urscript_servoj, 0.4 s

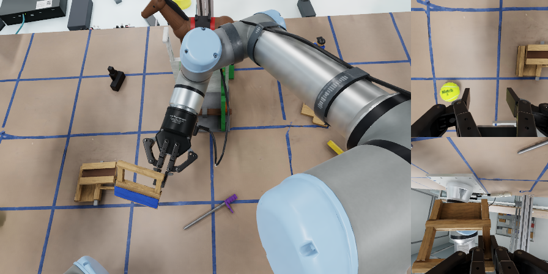R joints 114 -50 70 -41 -48 5, 328 111 209, -91 33 -25, -30 -94 -17, 13. L joints -46 -76 -119 -75 89 43, 363 536 227, 0 -1 -100, 1 -100 1, 56. Camera 175 -20 791, 40 4 -91, -2 -100 -5
servoj([1.9896, -0.8728, 1.2141, -0.7120, -0.8457, 0.0904]) # right
rq_move(219) # right
servoj([-0.8051, -1.3235, -2.0728, -1.3097, 1.5594, 0.7552]) # left
rq_move(93) # left

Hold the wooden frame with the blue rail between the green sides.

servoj([1.8080, -0.8718, 1.3961, -0.4979, -0.8449, 0.5174]) # right
rq_move(255) # right
rq_move(92) # left
